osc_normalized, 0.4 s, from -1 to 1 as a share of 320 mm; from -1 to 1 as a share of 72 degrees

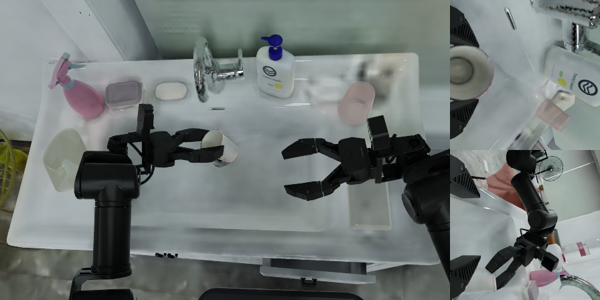R 391 -6 91, -11 97 -20, 97 6 -25, 81. L 501 166 -12, 30 -82 -49, -72 -53 45, 72. Camera 153 5 866, 35 14 -93, 5 -99 -14

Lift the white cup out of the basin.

[0.000, 0.000, 0.000, 0.000, 0.000, 0.000, -0.51, -0.079, -0.040, 0.194, -0.374, 0.090, 0.097, -0.31]
